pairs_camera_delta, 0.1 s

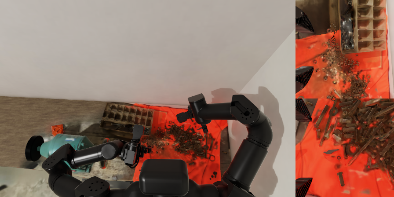R 344 160 1220, 34 47 81, -17 -82 55, 105. L -32 272 1101, 17 11 98, 97 17 -19, 68. Camera 1249, 0 -46 -89

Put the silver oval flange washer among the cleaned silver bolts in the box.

R: position x=+0 y=+0 z=+0 grip=-1 | L: position x=+13 y=+29 z=+0 rotation rx=-6.3 ry=-2.4 rz=+0.0 grip=-6
